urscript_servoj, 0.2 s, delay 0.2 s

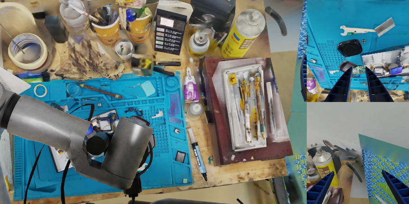R joints 10 -17 -26 -122 112 -46 47, 439 -325 247, 94 25 -24, 26 -97 3, 102. L joints -66 43 -89 -127 -135 -84 -29, 239 96 56, 17 5 -98, -25 97 1, 28. Camera 159 28 1027, 19 2 -98, 9 -100 0
servoj([0.1822, -0.2996, -0.4558, -2.1311, 1.9569, -0.8043, 0.8152]) # right
rq_move(0) # right
servoj([-1.1444, 0.7567, -1.5604, -2.2202, -2.3646, -1.4720, -0.4984]) # left
rq_move(186) # left

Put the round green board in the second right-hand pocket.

servoj([-1.2872, 0.3742, -1.5574, -1.9110, -2.2490, -1.4799, -0.5129]) # left
rq_move(202) # left
